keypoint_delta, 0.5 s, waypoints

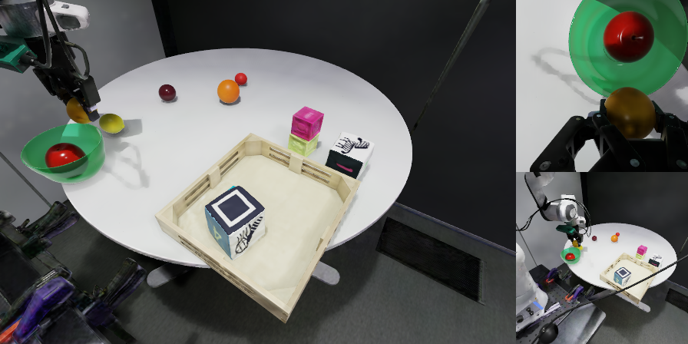R -385 327 489, 1 100 -1, -92 1 40, 56. Camera 444, 1 72 69, 100 -1 0

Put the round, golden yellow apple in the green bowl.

R491492476461502518536500488
